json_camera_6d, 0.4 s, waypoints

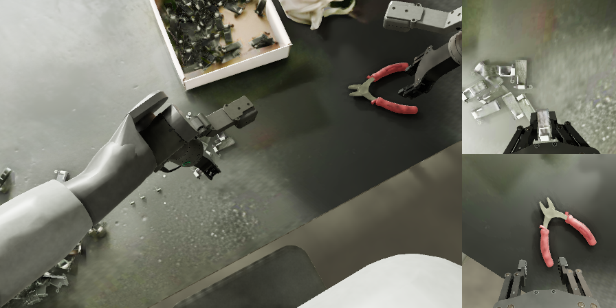R 342 -140 838, -23 22 95, 38 -88 29, 44. L -43 17 872, 21 17 96, 60 75 -27, 16. Camera 885, 0 -33 -95
{"right": {"position": [0.342, -0.140, 0.838], "rotation": [-0.894, -0.432, -0.118, 0.384, -0.875, 0.294], "gripper": 0.044}, "left": {"position": [-0.043, 0.017, 0.872], "rotation": [0.771, -0.635, -0.056, 0.601, 0.753, -0.269], "gripper": 0.016}}

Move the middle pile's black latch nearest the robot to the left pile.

{"right": {"position": [0.342, -0.140, 0.838], "rotation": [-0.894, -0.431, -0.120, 0.383, -0.876, 0.293], "gripper": 0.044}, "left": {"position": [-0.125, 0.011, 0.823], "rotation": [0.697, -0.716, -0.028, 0.691, 0.682, -0.241], "gripper": 0.000}}
